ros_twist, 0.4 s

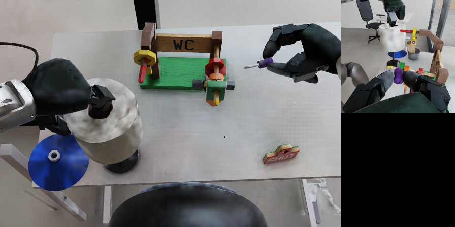R 380 -144 202, -23 94 -25, 97 24 -1, 12, tips -13 77 129, -13 98 127, -50 44 61. L 266 171 204, -22 -11 -97, 48 -88 -1, 38, tips 29 62 122, 32 109 128, 53 42 46. Camera -8 5 766, 46 3 -89, 1 -100 -3

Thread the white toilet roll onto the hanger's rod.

right_twist: {linear: {x: 0.000, y: 0.000, z: 0.000}, angular: {x: 0.00, y: 0.00, z: 0.00}}
right_gripper: {position: 0.000}
right_thumb: {thumb_x: 0.000, thumb_y: 0.000, thumb_z: 0.000}
right_index: {index_x: 0.000, index_y: 0.000, index_z: 0.000}
right_middle: {middle_x: 0.000, middle_y: 0.000, middle_z: 0.000}
left_twist: {linear: {x: 0.001, y: 0.001, z: -0.031}, angular: {x: 0.00, y: 0.00, z: 0.00}}
left_gripper: {position: 0.000}
left_thumb: {thumb_x: 0.000, thumb_y: 0.000, thumb_z: 0.000}
left_index: {index_x: 0.000, index_y: 0.000, index_z: 0.000}
left_middle: {middle_x: 0.000, middle_y: 0.000, middle_z: 0.000}
